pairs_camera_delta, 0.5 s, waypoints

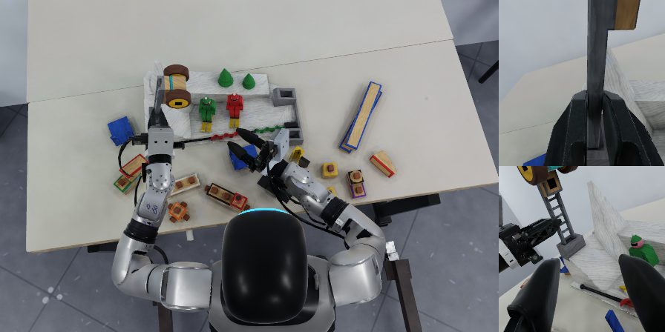R -31 -63 956, -81 -58 -2, 42 -61 67, 44. L -203 -115 941, -12 -94 31, 96 -3 28, 10. Camera 1013, 0 -31 -95

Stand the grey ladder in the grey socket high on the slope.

R: position x=+0 y=+0 z=+0 rotation rx=+0.6 ry=-0.2 rz=-0.5 grip=+1 | L: position x=+0 y=+4 z=+7 rotation rx=-1.2 ry=+0.2 rz=+0.1 grip=-10
